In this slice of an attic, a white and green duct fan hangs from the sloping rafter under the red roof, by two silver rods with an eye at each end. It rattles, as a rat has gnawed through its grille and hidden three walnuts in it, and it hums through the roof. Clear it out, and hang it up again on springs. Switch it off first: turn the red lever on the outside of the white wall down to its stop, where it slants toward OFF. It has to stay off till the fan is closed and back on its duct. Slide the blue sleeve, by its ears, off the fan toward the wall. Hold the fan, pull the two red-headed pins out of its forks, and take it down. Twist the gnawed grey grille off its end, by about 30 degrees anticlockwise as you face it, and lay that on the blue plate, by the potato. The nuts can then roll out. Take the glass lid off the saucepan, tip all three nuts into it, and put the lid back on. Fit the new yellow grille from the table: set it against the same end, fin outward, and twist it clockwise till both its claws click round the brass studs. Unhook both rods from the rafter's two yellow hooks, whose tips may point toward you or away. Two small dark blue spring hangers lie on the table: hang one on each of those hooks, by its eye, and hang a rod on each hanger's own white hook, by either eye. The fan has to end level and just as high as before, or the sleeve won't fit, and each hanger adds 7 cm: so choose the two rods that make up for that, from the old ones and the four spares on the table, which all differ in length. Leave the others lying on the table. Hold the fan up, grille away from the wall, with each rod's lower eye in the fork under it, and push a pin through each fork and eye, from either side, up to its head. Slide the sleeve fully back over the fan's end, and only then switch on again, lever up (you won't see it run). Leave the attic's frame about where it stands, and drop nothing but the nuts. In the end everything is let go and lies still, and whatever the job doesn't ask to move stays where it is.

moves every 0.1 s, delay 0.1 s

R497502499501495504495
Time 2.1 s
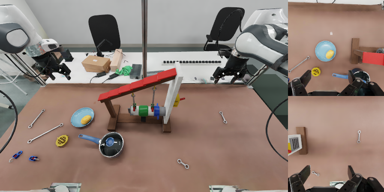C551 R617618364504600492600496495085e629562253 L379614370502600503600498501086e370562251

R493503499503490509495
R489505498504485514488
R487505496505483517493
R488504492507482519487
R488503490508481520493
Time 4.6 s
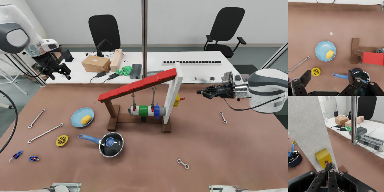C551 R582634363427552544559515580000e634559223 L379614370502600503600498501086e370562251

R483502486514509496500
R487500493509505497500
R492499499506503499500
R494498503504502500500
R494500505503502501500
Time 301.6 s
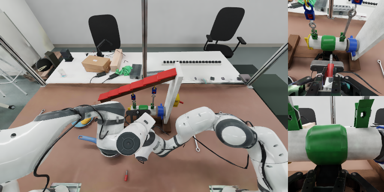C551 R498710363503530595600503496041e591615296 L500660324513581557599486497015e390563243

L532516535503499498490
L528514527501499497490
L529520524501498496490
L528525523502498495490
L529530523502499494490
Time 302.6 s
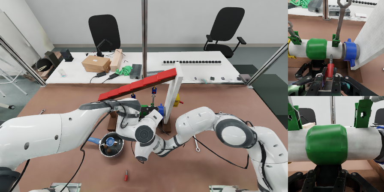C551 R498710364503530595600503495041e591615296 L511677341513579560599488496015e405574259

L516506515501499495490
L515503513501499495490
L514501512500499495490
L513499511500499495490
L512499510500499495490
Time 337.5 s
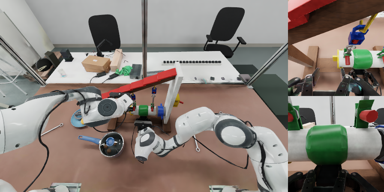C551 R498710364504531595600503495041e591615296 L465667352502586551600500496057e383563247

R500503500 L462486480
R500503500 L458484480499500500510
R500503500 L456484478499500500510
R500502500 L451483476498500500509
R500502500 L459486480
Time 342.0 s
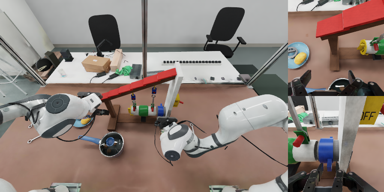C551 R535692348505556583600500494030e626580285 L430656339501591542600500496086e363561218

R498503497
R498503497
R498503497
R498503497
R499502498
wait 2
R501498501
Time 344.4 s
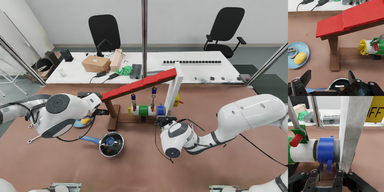C551 R535695351503557582600500497030e626581285 L430656339501591542600500496086e363561218

R500507505
R501507504
R501507503
R501507503
R501507503
R501507502
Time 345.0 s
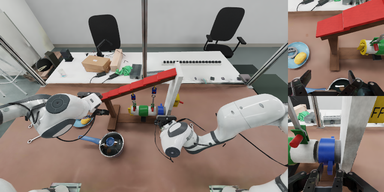C551 R535695352502557582600500497030e625581286 L430656339501591542600500496086e363561218

R502506502
R502505500
R502503499
R502501498
R502499498
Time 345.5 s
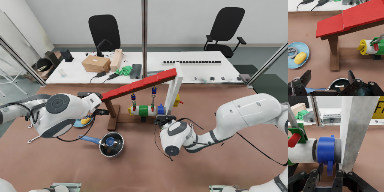C551 R535697353502558582600501497030e626583287 L430656339501591542600500496086e363561218

R502499497
R502498497
R502498497
R502498497
R502498497
R502498497
R502498497
R502498497501500499470
R502499497501500499470
R502499497500500499472
R501500497500500500487
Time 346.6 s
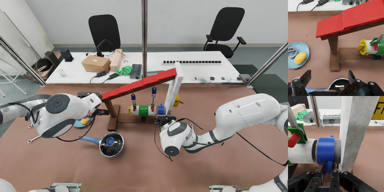C551 R535697353503557582600500496013e626584288 L430656339501591542600500496086e363561218

R501500497499500500487
R501500497499500500487
R501500497
R501500497
R501500497
R501500497
R496500497
R491500497
R486500497
R480500497
R475500497
R471500497
R470500497
R469500497
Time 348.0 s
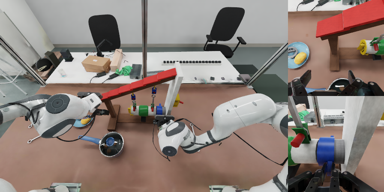C551 R532697353503557582600500496012e624586289 L430656339501591542600500496086e363561218

R470500497
R470500497
R476500497
R481500497
R481500497
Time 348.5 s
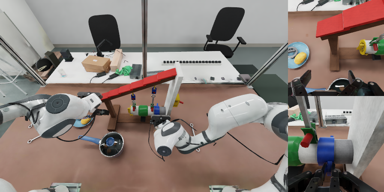C551 R527697354504557582600499495013e621588291 L430656339501591542600500496086e363561218

R485500497
R488500497
R491500497
R494500497
R497500497
R500500497
R500500497
R500500497
R500500497
R500500497
R500500497
R500500497
R500500497
R500500497
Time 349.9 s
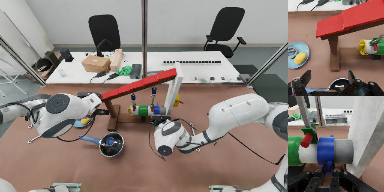C551 R527697354503557582600500496012e622588291 L430656339501591542600500496086e363561218

R500500497
R500500497
R500500497
R500500497
R500500497
R500500497
R500500497501500500521
R500500497501500500521
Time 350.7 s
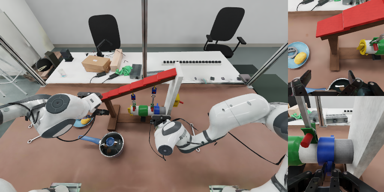C551 R527697354503558582600500497012e622587291 L430656339501591542600500496086e363561218

R500500497501500500521
R501497501502501500512
R500493507503502500500
R499492509503502500500
R499493508503502500500
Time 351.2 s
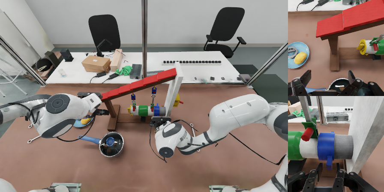C551 R527699351502559581600500498034e622587290 L430656339501591542600500496086e363561218

R499493508
R499494508
R500494509
R500494509
R500486498
R500479487
R504462479503501501500
R509447476505500500500
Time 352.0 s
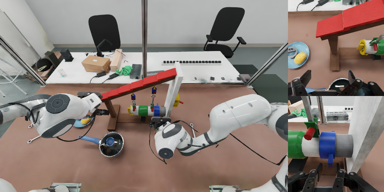C551 R526698349502560580600500498034e621586290 L430656339501591542600500496086e363561218

R519432481507499500489
R527424486508498500489
R531423491509497499484
R527442500508497498494
R526443501508497498494
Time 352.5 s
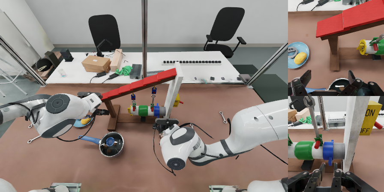C551 R530676336499557582600502500019e630571272 L430656339501591542600500496086e363561218

R530442506507496499493
R535431509506496501493
R541433518506497503487
R542436524505497505493
R542439528504497507494
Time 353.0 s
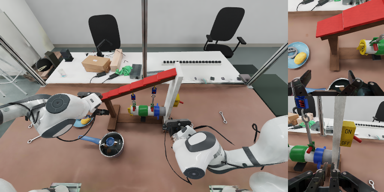C551 R544664333499552586600494505006e645567261 L430656339501591542600500496086e363561218

R530447526504498508500
R529457531506498508500
R530466536508497508500
R533472541509497507490
R531484544508497506496
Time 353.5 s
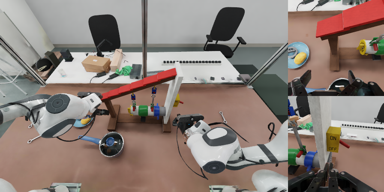C551 R556660337495551586599495509003e666574261 L430656339501591542600500496086e363561218

R526492545507497507497
R522498546507497507500
R513490539507499507500
R509489539507499507500
R505487539508500508500
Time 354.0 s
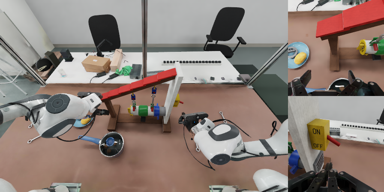C551 R567669345491550586599495513000e673578261 L430656339501591542600500496086e363561218

R504488540508500508500
R503487539508500507500
R498483539508500507500
R493478539508501507500
R490475540508501507500
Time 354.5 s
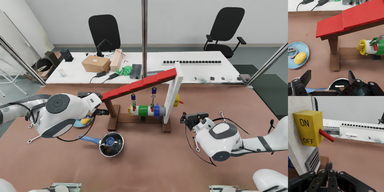C551 R571676350489549587599496515000e674580263 L430656339501591542600500496086e363561218

R489474539508501506500
R489474538507501506500
R490474538507501506500
R491475538508501506500
R492475537508501505500
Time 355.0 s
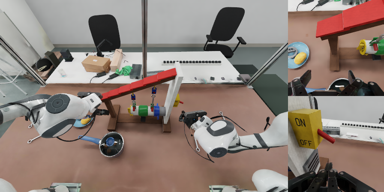C551 R570677353488549587599497515000e673581266 L430656339501591542600500496086e363561218

R493474534508501505500
R493473531508501505500
R493472529508501505500
R494473528508501505500
R494473528508501505500
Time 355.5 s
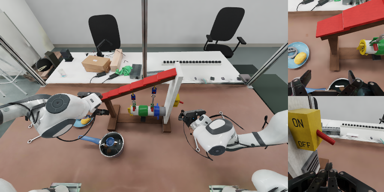C551 R570678355488548587599497515000e673581267 L430656339501591542600500496086e363561218

R494473528507501505500
R494473528507501505500
R494473528507501505500
R495473528508501505500
R495473528508501505500
R495473528508501505500
R495473527507502505500
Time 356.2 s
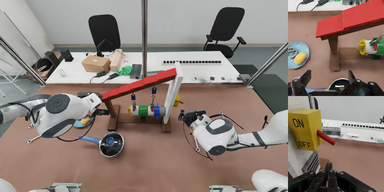C551 R570678355488548587599497515000e673581267 L430656339501591542600500496086e363561218

R495473527507502505500
R495476524506501504500
R495480519506501503500
R495482517505500503500
R496482517505501503500
